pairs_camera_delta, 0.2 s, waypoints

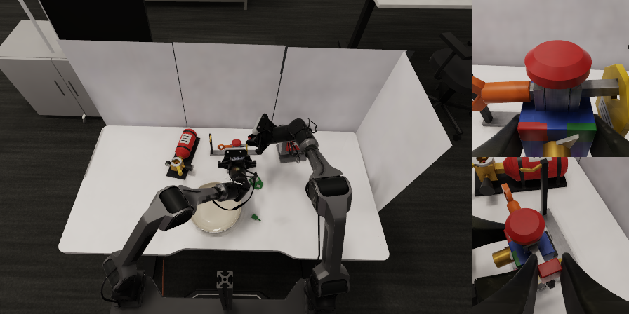R 55 -65 1057, -72 10 69, 38 -78 51, 17. L 3 -13 1104, -3 -55 84, 100 -2 2, 48. Camera 1028, 1 -55 -83

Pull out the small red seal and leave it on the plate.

R: position x=+0 y=-5 z=-11 rotation rx=+0.9 ry=-0.3 rz=-0.5 grip=-6 | L: position x=+0 y=+0 z=+0 grip=-11
